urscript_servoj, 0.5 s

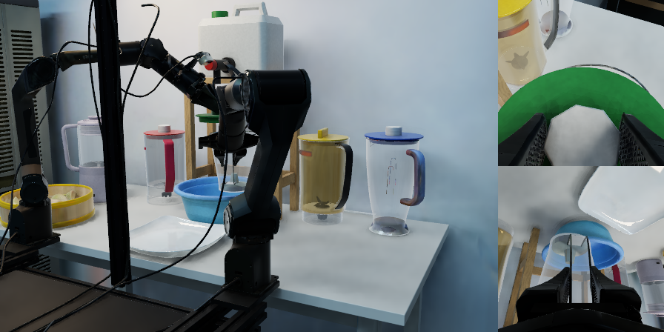R joints 43 52 -37 -13 35 17, 207 -127 214, 58 41 -70, -57 82 1, 23. L joints -41 89 -90 -31 49 39, 279 -62 333, 30 -73 -61, -93 -37 -1, 40. Camera -817 -725 421, 87 46 -18, 47 -88 -1
servoj([0.7445, 0.9084, -0.6512, -0.2193, 0.6088, 0.2951]) # right
rq_move(197) # right
servoj([-0.7084, 1.5548, -1.5740, -0.5473, 0.8557, 0.6769]) # left
rq_move(152) # left

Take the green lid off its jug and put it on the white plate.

rq_move(255) # right
servoj([-0.6425, 1.2290, -1.2511, -0.4872, 0.8150, 0.5907]) # left
rq_move(255) # left
